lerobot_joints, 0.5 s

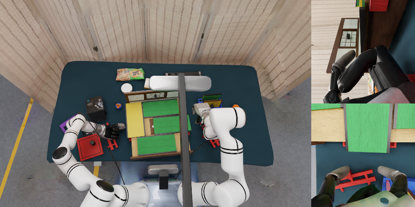R joints 107 -67 -37 -115 -3 43 -2, 397 -213 136, -22 8 -97, 97 7 -22, 53, tips 13 88 130, 5 135 152, -8 77 94, -25 82 77, -43 75 77. L joints -35 -90 -57 -42 -116 65 111, 378 213 67, 55 -84 -1, 0 1 -100, 29, tips 19 94 119, 44 119 142, 34 76 79, 51 74 70, 61 80 51. Camera 15 45 1238, 40 -2 -92, -3 -100 1
{"right_j1.pos": 107.2, "right_j2.pos": -66.8, "right_j3.pos": -37.3, "right_j4.pos": -114.9, "right_j5.pos": -2.6, "right_j6.pos": 42.9, "right_j7.pos": -2.0, "right_grip.pos": 51, "right_thumb_x.pos": 13.2, "right_thumb_y.pos": 88.5, "right_thumb_z.pos": 129.6, "right_index_x.pos": 4.6, "right_index_y.pos": 134.8, "right_index_z.pos": 152.4, "right_middle_x.pos": -8.0, "right_middle_y.pos": 77.4, "right_middle_z.pos": 94.1, "right_ring_x.pos": -24.7, "right_ring_y.pos": 81.6, "right_ring_z.pos": 77.5, "right_little_x.pos": -43.2, "right_little_y.pos": 75.5, "right_little_z.pos": 77.2, "left_j1.pos": -35.4, "left_j2.pos": -90.0, "left_j3.pos": -57.2, "left_j4.pos": -41.8, "left_j5.pos": -116.1, "left_j6.pos": 64.9, "left_j7.pos": 110.9, "left_grip.pos": 29, "left_thumb_x.pos": 19.5, "left_thumb_y.pos": 94.1, "left_thumb_z.pos": 118.6, "left_index_x.pos": 44.4, "left_index_y.pos": 119.0, "left_index_z.pos": 141.8, "left_middle_x.pos": 34.3, "left_middle_y.pos": 75.6, "left_middle_z.pos": 78.9, "left_ring_x.pos": 51.0, "left_ring_y.pos": 74.4, "left_ring_z.pos": 69.8, "left_little_x.pos": 60.8, "left_little_y.pos": 80.4, "left_little_z.pos": 51.0}

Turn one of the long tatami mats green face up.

{"right_j1.pos": 107.2, "right_j2.pos": -66.8, "right_j3.pos": -37.3, "right_j4.pos": -114.9, "right_j5.pos": -2.6, "right_j6.pos": 42.9, "right_j7.pos": -2.0, "right_grip.pos": 58, "right_thumb_x.pos": 13.3, "right_thumb_y.pos": 89.1, "right_thumb_z.pos": 128.8, "right_index_x.pos": 4.6, "right_index_y.pos": 134.7, "right_index_z.pos": 152.4, "right_middle_x.pos": -8.0, "right_middle_y.pos": 77.4, "right_middle_z.pos": 94.1, "right_ring_x.pos": -24.7, "right_ring_y.pos": 81.6, "right_ring_z.pos": 77.5, "right_little_x.pos": -43.1, "right_little_y.pos": 75.5, "right_little_z.pos": 77.1, "left_j1.pos": -36.1, "left_j2.pos": -90.4, "left_j3.pos": -55.9, "left_j4.pos": -47.8, "left_j5.pos": -114.3, "left_j6.pos": 61.5, "left_j7.pos": 104.7, "left_grip.pos": 28, "left_thumb_x.pos": 19.5, "left_thumb_y.pos": 94.0, "left_thumb_z.pos": 118.6, "left_index_x.pos": 44.4, "left_index_y.pos": 119.0, "left_index_z.pos": 141.8, "left_middle_x.pos": 34.3, "left_middle_y.pos": 75.6, "left_middle_z.pos": 78.8, "left_ring_x.pos": 51.0, "left_ring_y.pos": 74.4, "left_ring_z.pos": 69.8, "left_little_x.pos": 60.8, "left_little_y.pos": 80.4, "left_little_z.pos": 51.0}
